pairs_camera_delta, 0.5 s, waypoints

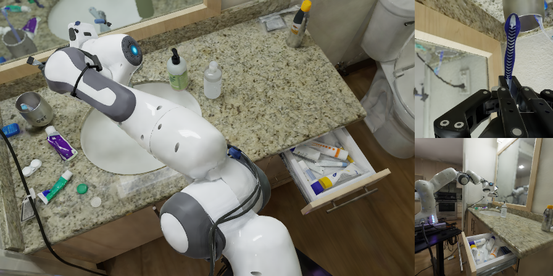R -457 -201 909, -84 -1 54, -30 84 -45, 11. Camera 979, 0 -42 -91

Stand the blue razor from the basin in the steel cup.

position x=-64 y=+17 z=+8 rotation rx=+2.1 ry=-30.3 rz=+16.2 grip=-11
